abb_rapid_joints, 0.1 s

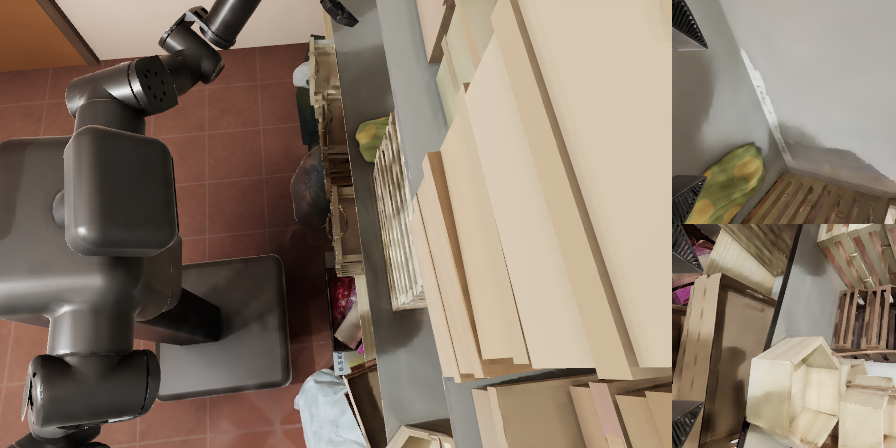R joints 33 -7 -58 -138 -4 40 74, 271 -433 56, 75 32 -57, 38 -92 -1, 103. L joints -20 47 34 -95 -13 53 -93, 481 541 197, 69 -42 -58, -51 -86 2, 103. Camera 323 -239 950, 3 33 -94, 99 -10 0
T_ROB_R: MoveAbsJ [33.4,-6.7,-57.9,-138.4,-3.8,40.3,74.3], vmax, fine, tool0;
T_ROB_R: g_MoveTo 103.0;
T_ROB_L: MoveAbsJ [-20.2,46.6,33.7,-95.5,-12.9,52.9,-92.5], vmax, fine, tool0;
T_ROB_L: g_MoveTo 103.0;

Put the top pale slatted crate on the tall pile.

T_ROB_L: MoveAbsJ [-18.4,45.5,35.0,-98.1,-13.4,54.0,-92.6], vmax, fine, tool0;
T_ROB_L: g_MoveTo 63.7;
